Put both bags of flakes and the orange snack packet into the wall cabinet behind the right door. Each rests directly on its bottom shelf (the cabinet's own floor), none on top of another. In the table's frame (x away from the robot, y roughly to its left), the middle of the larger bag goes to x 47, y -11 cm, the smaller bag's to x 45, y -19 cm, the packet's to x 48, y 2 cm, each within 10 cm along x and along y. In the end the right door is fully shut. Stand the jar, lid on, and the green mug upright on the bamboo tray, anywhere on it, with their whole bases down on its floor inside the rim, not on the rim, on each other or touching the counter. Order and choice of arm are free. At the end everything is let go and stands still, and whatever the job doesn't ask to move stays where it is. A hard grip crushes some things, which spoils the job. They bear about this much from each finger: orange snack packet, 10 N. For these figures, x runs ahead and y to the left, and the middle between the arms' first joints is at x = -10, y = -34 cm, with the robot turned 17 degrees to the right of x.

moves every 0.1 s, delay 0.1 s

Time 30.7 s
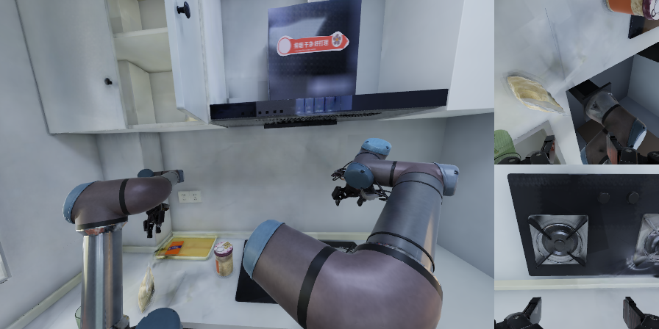C510 R610583423504587548401498511088 L380618432527567431585449485059

L490530480454490536506
L489535483455493538506
L489550486461496534500
L491563489467499530500
L494561491477500521500
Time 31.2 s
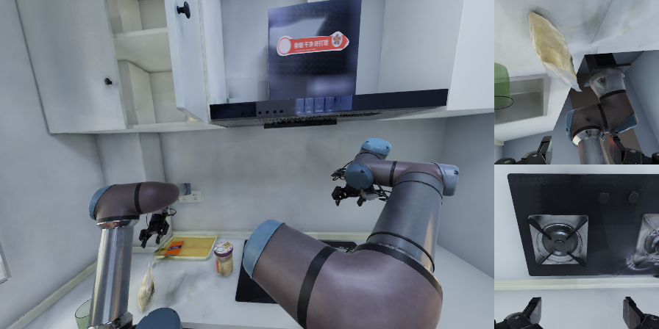C510 R610583423504587548401498511088 L377628427517537409598483511065

L496556493486501513500
L498540496492501507500
L499525497496500504500
L500514498
L500508499
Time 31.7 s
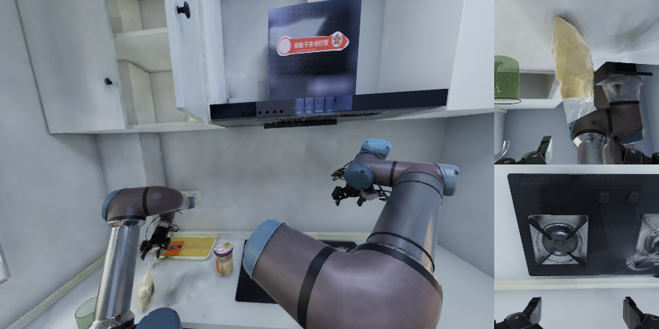C510 R610583423504587548401498511088 L375642425512525404599499513065

L500504499
L500503499
L500502499
hold
hold
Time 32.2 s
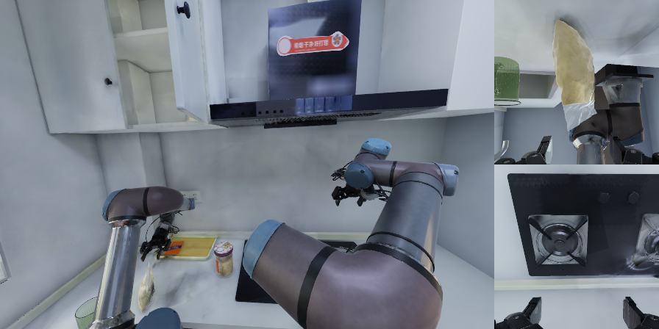C510 R610583423504587548401498511088 L375643425512524404599500513065

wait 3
L499507497
L499515494500499499500
L499524489
L500531485
L501530485500499500460
L501528486500499500460
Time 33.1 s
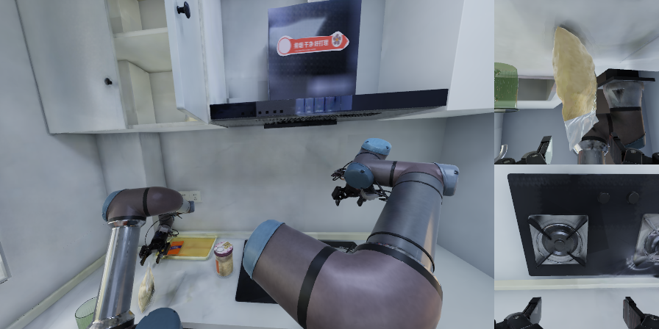C510 R610583423504587548401498511088 L375648422513524404599500513065

L501520490500499500460
L501513493
L501507496500500500460
L500503498500500500465
L500491499500500500475
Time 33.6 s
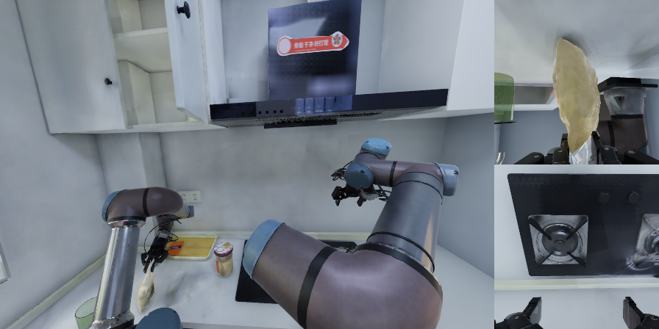C510 R610583423504587548401498511088 L375654419514524404599500514025

L500478500500500500476
L500455500500500500481
L500434501501500500483
L500422501501500500484
L500415500501500500484
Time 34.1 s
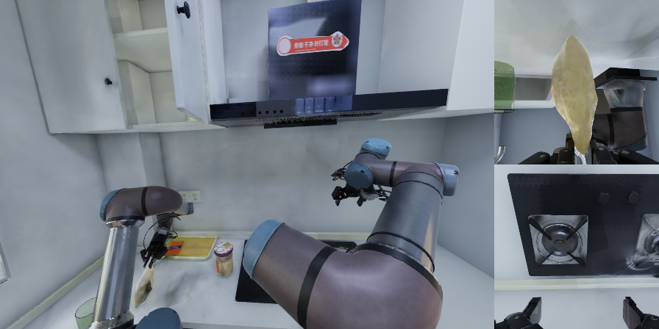C510 R610583423504587548401498511088 L375646419514523404599500514016

L500425500501500500484
L500438500
L500457500
L500473500
L500484500
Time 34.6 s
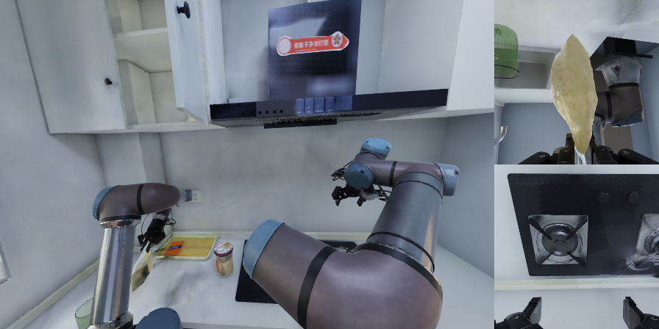C510 R610583423504587548401498511088 L375626419514524404599500514016

L500491500
L500495500
L500497500
hold
hold
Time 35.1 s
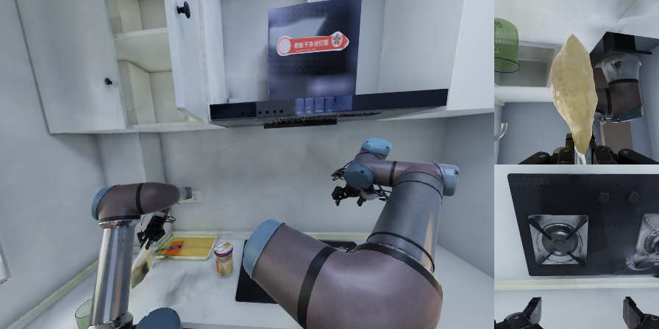C510 R610583423504587548401498511088 L375623419514524404599500514016

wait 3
L491496493500504500490
L482490487500508500490
L462478475499518500490
L446468464499525500490
L431457457499533500490
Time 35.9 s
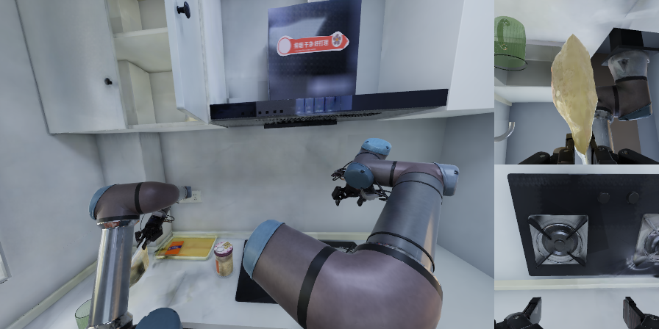C510 R610583423504587548401498511088 L371621417507525403600500508016

L421450453500539500490
L416444453500544500490
L413439454500547500490
L414434459500551501490
L415430463499555501490
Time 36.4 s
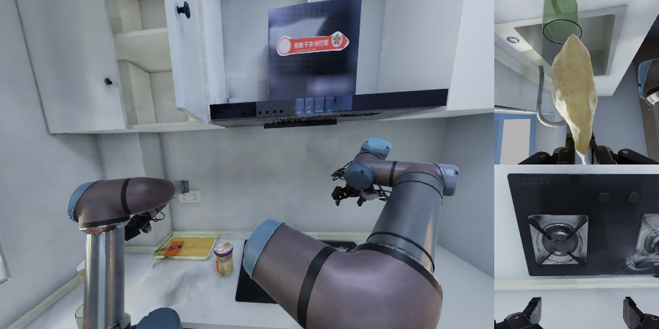C510 R610583423504587548401498511088 L348606403469525408595500468016

L423427471500558501490
L430424478499560501490
L444426486499558501490
L457431493499553501490
L472445496499541502490
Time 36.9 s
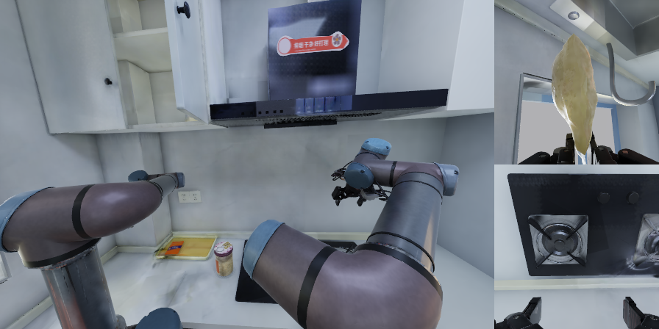C510 R610583423504587548401498511088 L325585394423526442560500420016

L482452499499534503490
L489456500499530503490
L494459502500529502490
L498460503500529502490
L503458504500531501490
